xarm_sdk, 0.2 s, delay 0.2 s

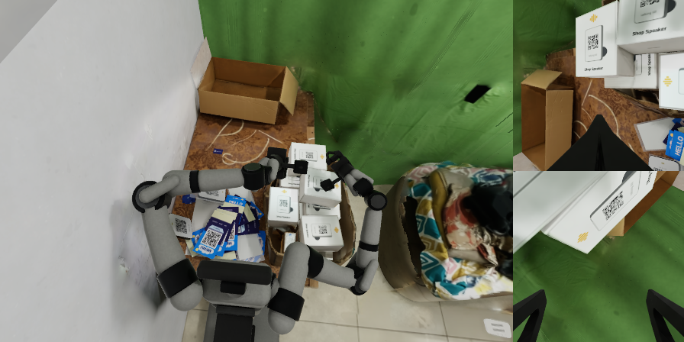R 511 -334 386, 81 28 -52, 21 68 70, 84. L 417 -121 490, 58 -40 -71, -77 2 -64, 0. Camera -118 -45 1298, 51 2 -86, 8 -100 2
right.set_servo_cartesian([510.9, -334.1, 385.9, 126.4, 29.8, 128.9])
right.set_gripper_position(796)
left.set_servo_cartesian([416.5, -121.2, 490.3, -138.0, -17.4, -106.6])
left.set_gripper_position(0)

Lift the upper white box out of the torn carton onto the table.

right.set_servo_cartesian([540.7, -336.4, 383.7, 135.6, 23.3, 135.7])
right.set_gripper_position(800)
left.set_servo_cartesian([502.3, -102.4, 384.3, -143.5, -38.0, -91.2])
